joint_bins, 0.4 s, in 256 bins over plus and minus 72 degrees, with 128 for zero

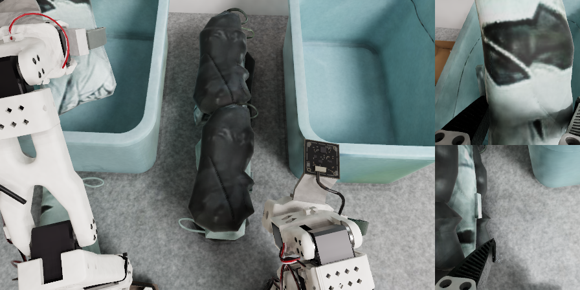R joints -16 -75 61 81 -109, 114 -97 89, 40 9 -91, -13 -98 -15, 106. L joints -20 -4 -35 78 -92, 267 171 243, 74 18 -64, 18 -98 -7, 62. Camera 1 -2 563, 40 -1 -92, 0 -100 1

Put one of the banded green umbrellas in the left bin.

97 187 60 135 106 206 116 159 135 109 95 92
